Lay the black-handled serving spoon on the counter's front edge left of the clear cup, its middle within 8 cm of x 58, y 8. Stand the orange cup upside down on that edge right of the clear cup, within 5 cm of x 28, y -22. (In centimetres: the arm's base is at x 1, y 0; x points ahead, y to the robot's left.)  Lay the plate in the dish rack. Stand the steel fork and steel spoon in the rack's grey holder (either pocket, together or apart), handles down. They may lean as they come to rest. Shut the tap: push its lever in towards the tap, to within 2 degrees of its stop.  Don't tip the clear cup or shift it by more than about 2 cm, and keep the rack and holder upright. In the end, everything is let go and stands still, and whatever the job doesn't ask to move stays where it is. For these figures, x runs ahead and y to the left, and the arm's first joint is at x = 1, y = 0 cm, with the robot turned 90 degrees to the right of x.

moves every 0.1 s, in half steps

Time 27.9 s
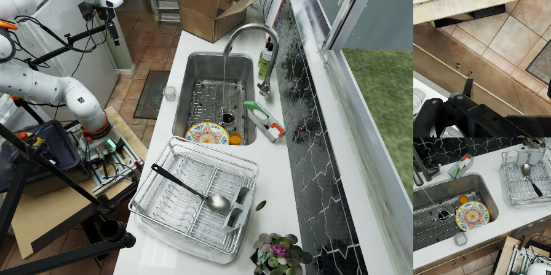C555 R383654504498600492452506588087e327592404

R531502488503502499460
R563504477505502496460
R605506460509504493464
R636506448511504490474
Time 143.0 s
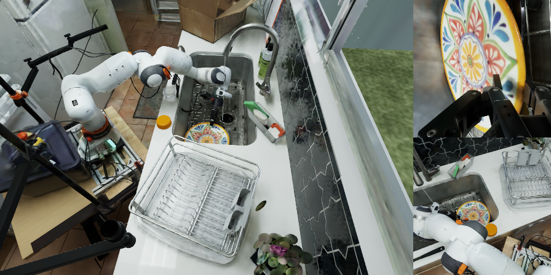C555 R504760453476560424518580557029e428659460

hold
hold
R500502500500500500470
R500502500500500500470
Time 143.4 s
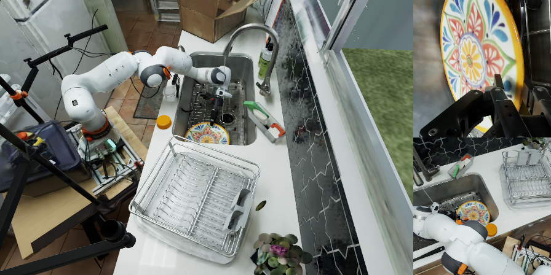C555 R504760454476560424518580557020e428659460

R498500499500502500474
R498500499498502499485
R497502498500502500486
R497502498499502502486
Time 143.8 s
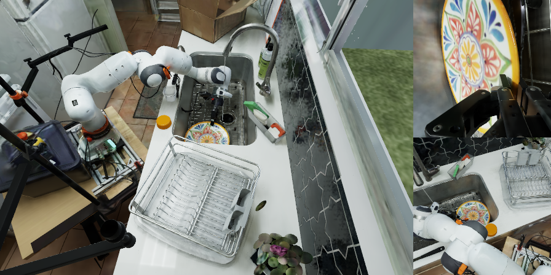C555 R504759454477560424518580557013e427658460

R497504498499502502486
R497504498
R497504498
R497504498
R497504498
R497504498
R497504498
R497504498
R497504498
R497504498
R497504498
R497504498
R497504498
R498476503
R501448510
R502422515
R503404523
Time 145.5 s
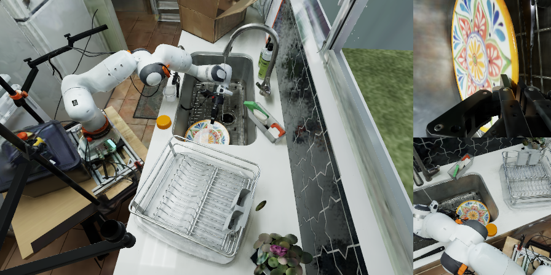C555 R504753453475559423519581556010e427656460

R503398530502498501489
R503398537503496499491
R499398537501490498493
R494396534497486498495
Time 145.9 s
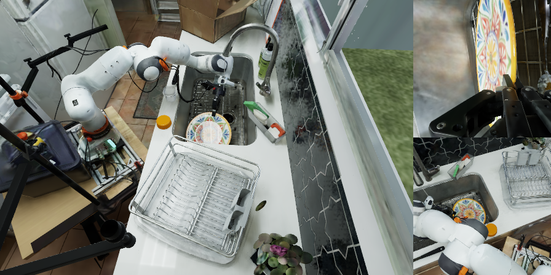C555 R506739457477560423520580556005e425648461

R487388530490476494495
R481376524484468492495
R475368522479460488495
R472366520479456485495
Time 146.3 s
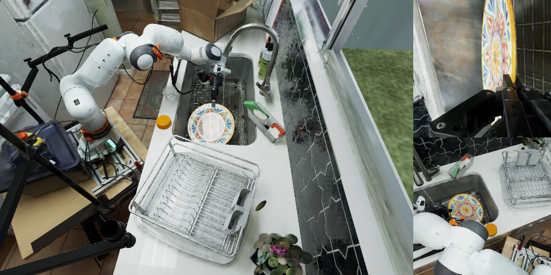C555 R506723461491554416517584552005e419636463

R466366514480458483495
R459366506481464482495
R455366494484474481495
R453366488486484480495
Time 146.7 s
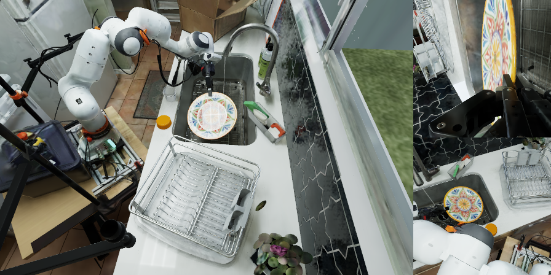C555 R501704462509544411516588545005e408620463

R450364479490496482495
R444360473491506483495
R434354465494520483495
R432350462494528483495
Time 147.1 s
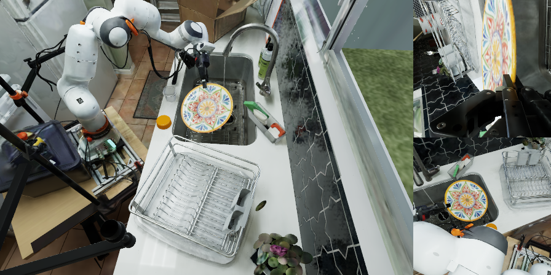C555 R494685457508539408526588540005e400609459

R430354458498536485495
R427362459502540485495
R433376453504540489495
R441384451506538490495
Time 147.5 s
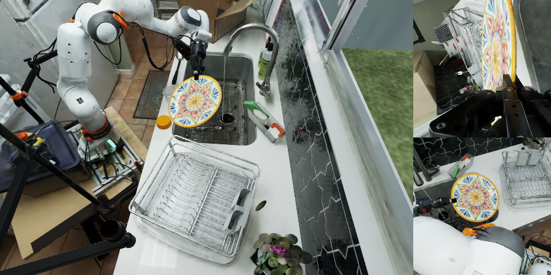C555 R485665448493537408539586532005e395602453

R453398442507534492495
R463410434509532496495
R474424422510530499495
R482434413512526503495
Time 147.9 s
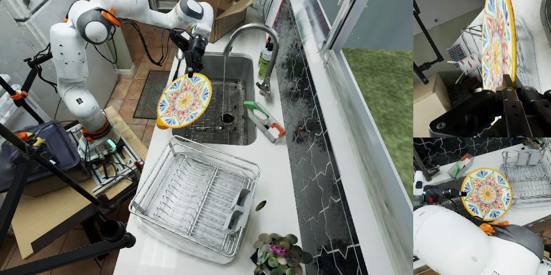C555 R480653436481539410546585527005e392598448

R494446401515522506495
R504456393515518509495
R511468383518512513495
R522478378518508513495
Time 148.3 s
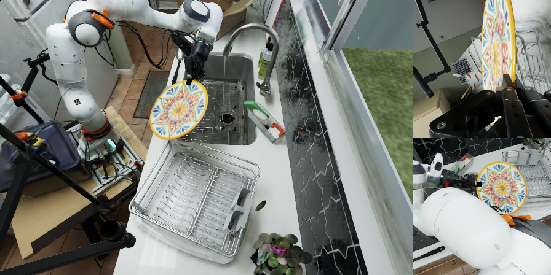C555 R480646414468542415546585525005e392596441

R531484374521504512495
R536486373521502512495
R539484372518502513495
R544482372518502513495
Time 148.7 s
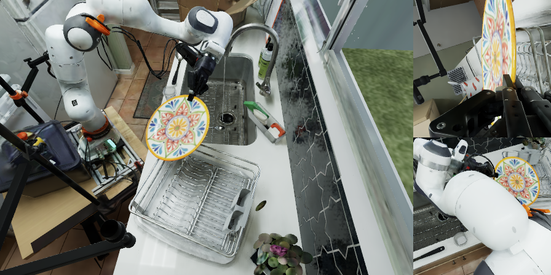C555 R482646392460547421541586530005e394595434

R548480373516502512495
R556480371516502512495
R561482371514502511495
R565484371514502511495
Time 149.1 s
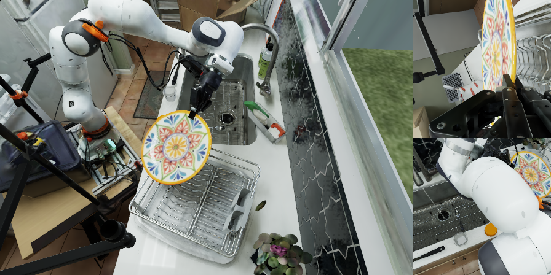C555 R484644371455549425538586534005e398596430

R567488377514502511495
R568492382514502511495
R566506405513500510495
R564520424510500506495
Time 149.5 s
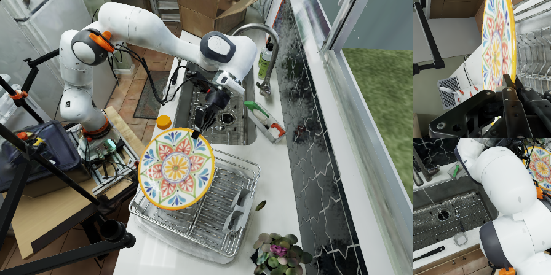C555 R487644348449551431533586539005e407603424

R557544459508498502495
R550560483506496501495
R544570501504494500495
R537572508504494498495
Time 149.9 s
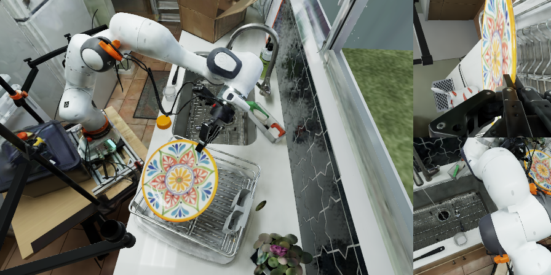C555 R490653343447551432530586540005e413608422

R532570510502494497495
R524568510501496494495
R522560511501496494495
R522554511501496494495
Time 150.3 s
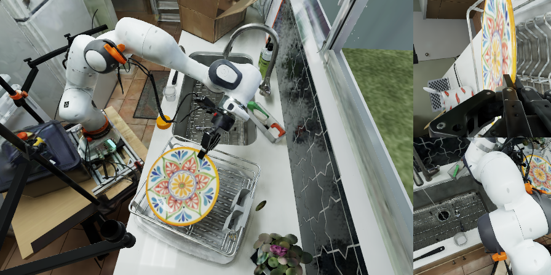C555 R491663343447550432530587540005e415610422

R522548513501496494495
R521544515501498494495
R521530515503498495495
R520520514504498493495
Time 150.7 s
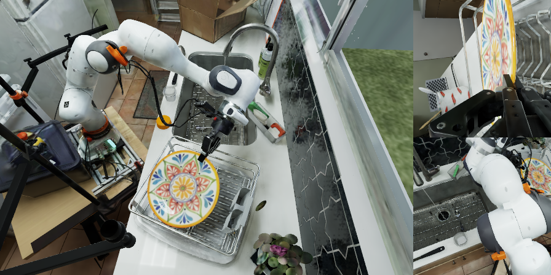C555 R491669343447550431529587540005e415610422

R521512512504498493495
R522506511502498492495
R522502511501498494495
R522502511501496494495
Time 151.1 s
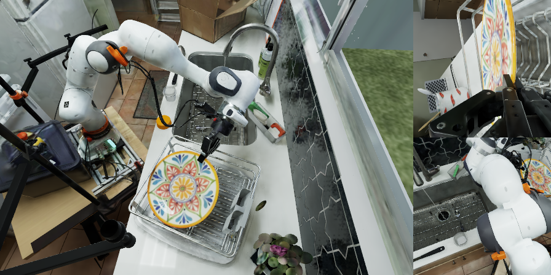C555 R491670343447550432530587540005e416610422

R523502512503496495495
R523502512501496494495
R523502512501496494495
R523502512501496494495
R523502512501496494495
R523500512501496494495
R519500511503498495495
R514498508
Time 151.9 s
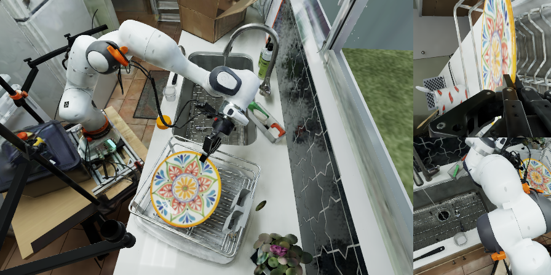C555 R493671344448551431530586541005e416610422

R510496506
R508496502
R506496501
R506496501
R506496501
R506496501
R506496501
R506496501
R506496501
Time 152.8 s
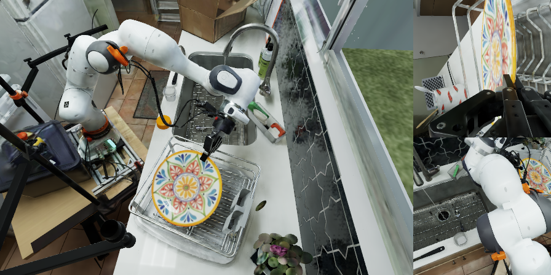C555 R493670344449552431532585541005e416611422

R503498499
hold
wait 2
R499510497
R498518496
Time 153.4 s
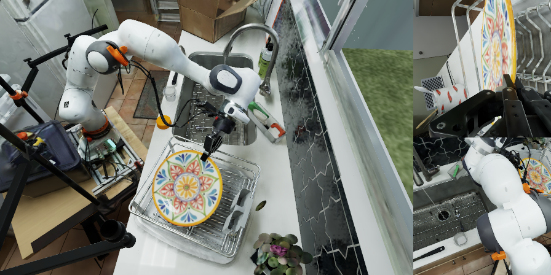C555 R494670344449553432532585542005e416611422

R498526496507500497495
R499532497511500493495
R499534497518498485514
R499538502527498479507
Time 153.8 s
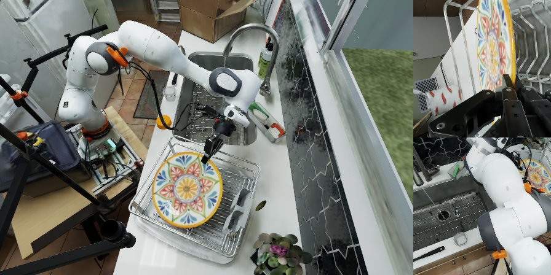C555 R495674343451558435535582545010e415610421

R497536505532498477513
R490530508532498477500
R488524512531498479513
R487524513528496480508
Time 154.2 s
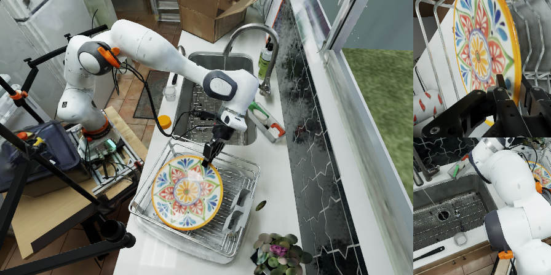C555 R496677343458571444545570555024e412607417

R487524513526496483515
R487524513524496487509
R486524512521496489506
R487522513519496488500
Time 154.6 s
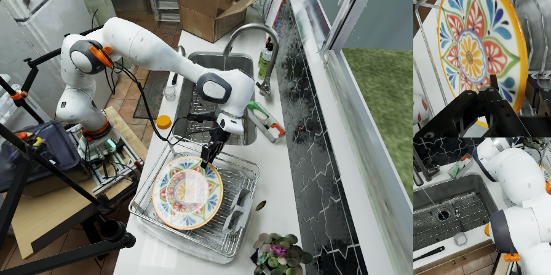C555 R496679343464579451550561562036e409604415

R487522511518496490500
R487520511517496491500
R485516510513496494500
R485514510509496496500
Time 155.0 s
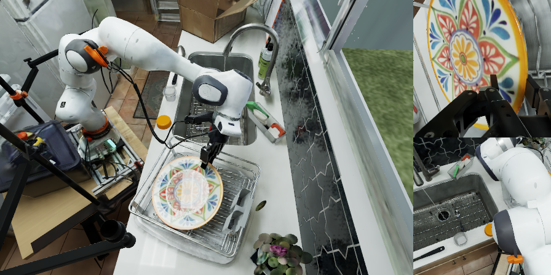C555 R496680344467583456552555565036e407603414

R485512510505496499500
R485512510504496500500
R485512510504496500500
R486512508
R486512508
R486510508
R486510508
R486510508
R486510508
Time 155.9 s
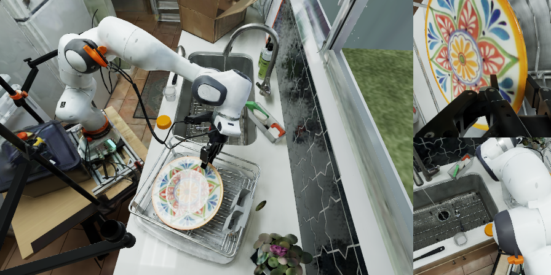C555 R496681344468584456552555566036e406603414

R486510508
R485508505
R486506503
R490502501
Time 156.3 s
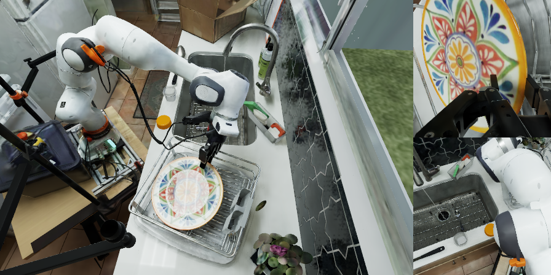C555 R495682345469584457551554567036e405601415

R494502499
hold
hold
hold
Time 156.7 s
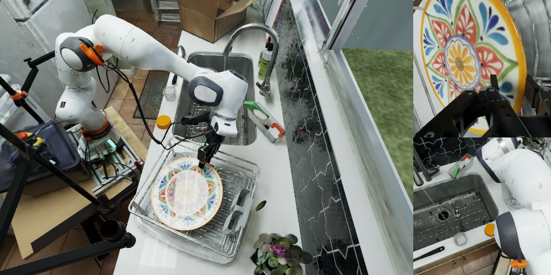C555 R494682345468585457551553568036e404601415

R504500498
R504500498
R504500498
R504500498
R504500498
R504500498
R510480503500500500506
R514460511500500500506
R521424520
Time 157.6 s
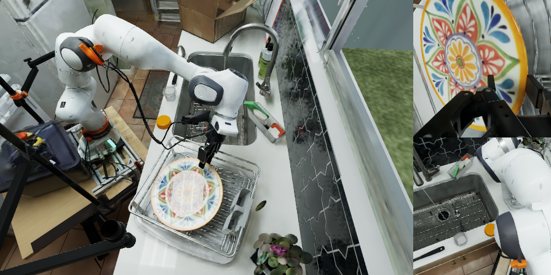C555 R495680345469585457551553568042e404601415

R522396529
R519382546502502504516
R519382558505500503516
R512428584511496504513
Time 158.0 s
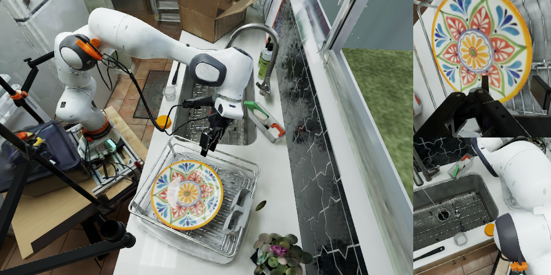C555 R498664350471586457551551569056e403600416

R507474605516490505500
R498522625519486507500
R488552637521484508500
R477568644524484507500
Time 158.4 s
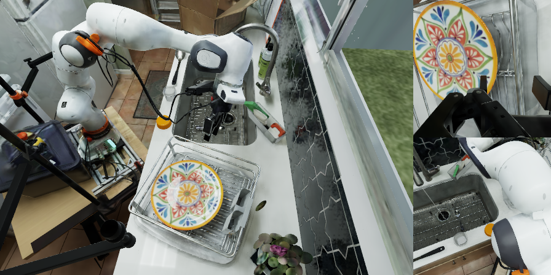C555 R500665368473589464545545577058e402599418

R474572645526482506500
R475572643526482504500
R474572641527480502500
R475574639525480501500
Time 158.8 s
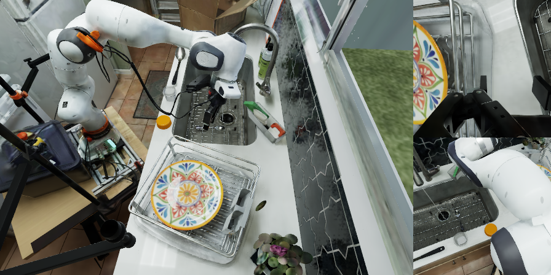C555 R498676390474593474536534587058e398596422

R476574637525480501500
R478580631525480501500
R480584628525482501500
R483592618522482502500
